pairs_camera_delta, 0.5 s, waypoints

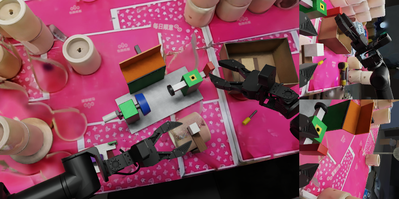R 239 -107 885, -70 -41 58, 62 -76 20, 56. L 111 112 800, 84 -36 40, 45 88 -16, 58. Camera 1021, 0 -25 -97

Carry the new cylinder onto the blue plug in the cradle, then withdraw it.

R: position x=+0 y=+0 z=+0 grip=-1 | L: position x=+36 y=-12 z=+29 rotation rx=-3.5 ry=+1.5 rz=-0.6 grip=+1
